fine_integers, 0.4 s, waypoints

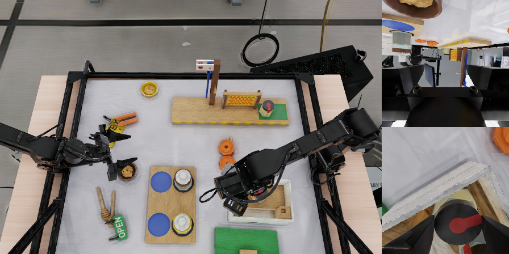R -108 -163 91, 0 1 -100, 84 -54 0, 43. L 30 199 103, 31 -90 -31, 94 34 -6, 80. Camera -314 8 1000, 43 -1 -90, 0 -100 1
-10814,-16263,9117,-27576,-14966,-50,4268,3040,19867,10253,11027,16468,-8800,7980

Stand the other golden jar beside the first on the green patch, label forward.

-10820,-16304,10511,-27598,-14975,-37,3570,3036,19868,10250,11030,16467,-8800,7980
